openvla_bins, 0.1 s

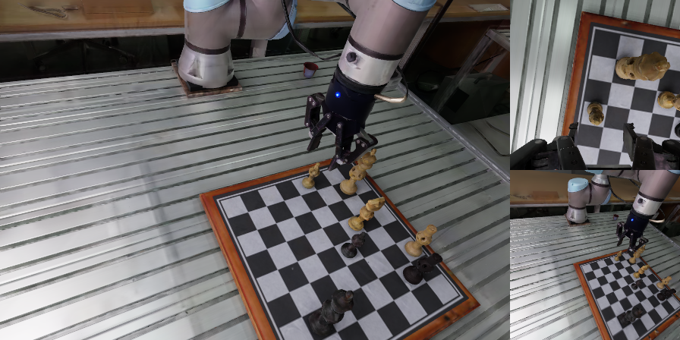R 126 -26 569, -16 65 74, 58 67 -46, 52. Camera 500, 16 -65 -74

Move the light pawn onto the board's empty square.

128 128 128 128 128 128 147
